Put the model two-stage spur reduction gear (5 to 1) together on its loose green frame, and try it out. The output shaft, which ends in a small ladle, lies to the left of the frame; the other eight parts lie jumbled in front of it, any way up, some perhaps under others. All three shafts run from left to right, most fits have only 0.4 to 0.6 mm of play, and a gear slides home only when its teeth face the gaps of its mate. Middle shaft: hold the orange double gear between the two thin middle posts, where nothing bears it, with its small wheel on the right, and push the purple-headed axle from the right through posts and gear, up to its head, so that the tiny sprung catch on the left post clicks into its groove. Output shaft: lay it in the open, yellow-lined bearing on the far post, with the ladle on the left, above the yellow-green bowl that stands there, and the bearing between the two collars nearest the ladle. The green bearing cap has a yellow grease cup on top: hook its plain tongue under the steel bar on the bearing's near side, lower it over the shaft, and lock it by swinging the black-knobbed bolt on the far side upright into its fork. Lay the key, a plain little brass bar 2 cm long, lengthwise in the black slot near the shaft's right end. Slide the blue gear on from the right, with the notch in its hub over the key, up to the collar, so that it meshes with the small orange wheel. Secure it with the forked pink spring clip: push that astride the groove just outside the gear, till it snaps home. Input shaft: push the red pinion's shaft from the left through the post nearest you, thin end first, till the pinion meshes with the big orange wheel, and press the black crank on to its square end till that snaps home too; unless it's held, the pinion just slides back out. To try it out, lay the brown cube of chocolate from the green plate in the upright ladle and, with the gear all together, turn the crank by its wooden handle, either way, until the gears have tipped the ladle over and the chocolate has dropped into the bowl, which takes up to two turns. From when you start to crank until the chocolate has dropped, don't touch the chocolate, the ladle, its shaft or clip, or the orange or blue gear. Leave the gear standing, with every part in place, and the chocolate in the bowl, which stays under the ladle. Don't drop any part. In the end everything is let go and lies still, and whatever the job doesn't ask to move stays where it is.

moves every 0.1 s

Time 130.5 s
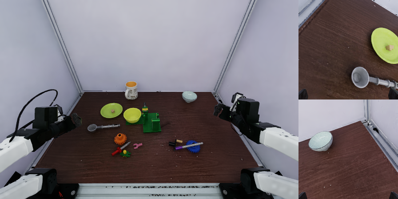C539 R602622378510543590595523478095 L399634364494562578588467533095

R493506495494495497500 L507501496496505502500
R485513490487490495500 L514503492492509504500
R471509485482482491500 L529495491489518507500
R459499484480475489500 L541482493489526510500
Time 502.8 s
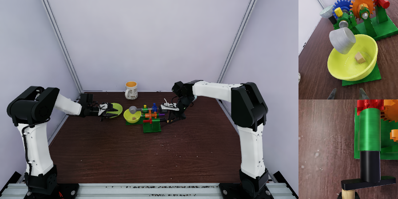C539 R528644374455588483487513598013 L452645394591532525509544411026

R492496541513502505500
R492498543514503505500
R491499544515503505500
R491499545516503505500
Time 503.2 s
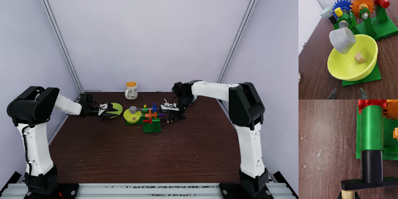C539 R529645373455587479487516598013 L452645394591532525509544411026

R491500545517503505500
R491501546517503505500
R491500546517503505500
R491499546518504505500
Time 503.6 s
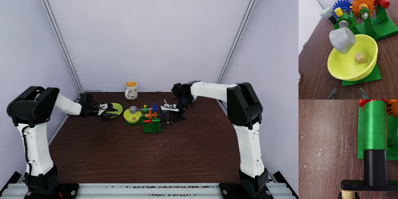C539 R529648373455587477486519597013 L452645394591532525509544411026

R491495547519504505500
R491490547520504506500
R491487546520504506500
R491486546519504506500
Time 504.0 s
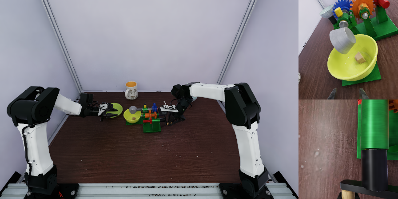C539 R529649373456587477487519597013 L452645394591532525509544411026

R491486545519504506500
R491486545519504506500
R491486545520504506500
R490485544519504506500
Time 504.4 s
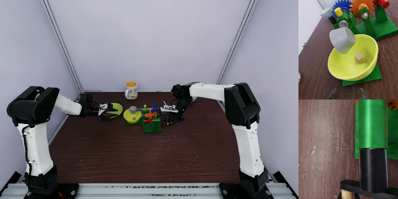C539 R529650375458588479487517598013 L452645394591532525509544411026

R490484542518504507500
R489483538516503508500
R488482536515503509500
R488480534514503509500
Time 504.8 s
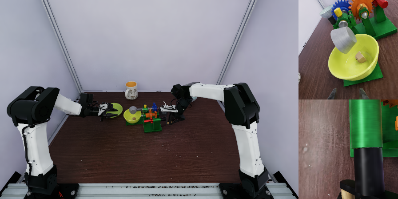C539 R530651377459589483488513598013 L452645394591532525509544411026

R487480531513503509500
R485480527512502509500
R483481522511501509500
R482481520510501509509
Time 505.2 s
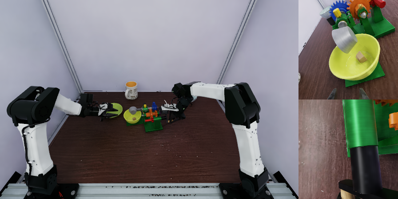C539 R531651380459590486489510599014 L452645394591532525509544411026

R482481519509501509500
R482481519509501509500
R482482517508501509500
R482483514507500509500
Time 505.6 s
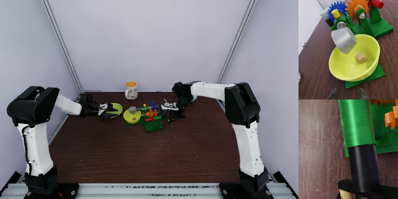C539 R531650382459590489489508599015 L452645394591532525509544411026

R482483510506500509500
R482483509506500509500
R482483509505500509500
R482483509505500509500
R482484509505500509500
R482483509505500509500
R483484508505500509500
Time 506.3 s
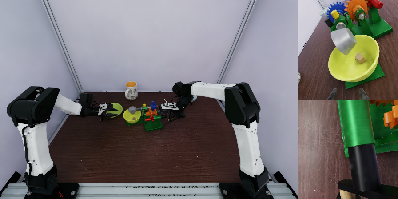C539 R531650383458590490490506599015 L452645394591532525509544411026

R483484507505500509500
R484485506504500508500
R486485503503499507500
R489487501501499506509
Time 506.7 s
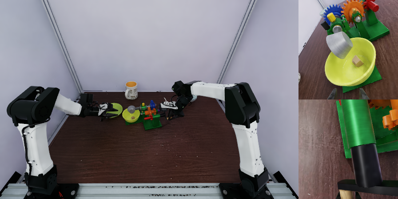C539 R529649385456589493490503599015 L452645394591532525509544411026

R491488500501499505500
R493491499501500504500
R494494497500499503500
R496497495
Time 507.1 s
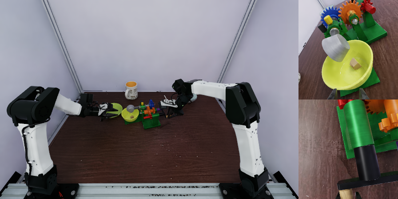C539 R528647387453588494491502600016 L452645394591532525509544411026

R496499494
R497500494
R497501494
R497502494
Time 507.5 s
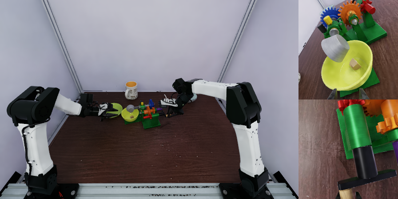C539 R528645387452587495491501600016 L452645394591532525509544411026

R497504493
R498507492
R500514489497498498500
R503524478492497494500
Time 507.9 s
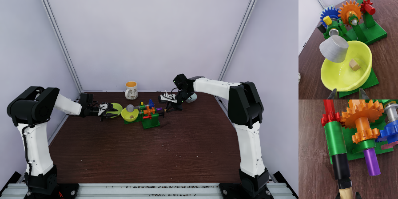C539 R526640393446584505493490599016 L452645394591532525509544411026

R507527471488497493500
R508526470488497492500
R508525470487497492500
R509525469487497492500
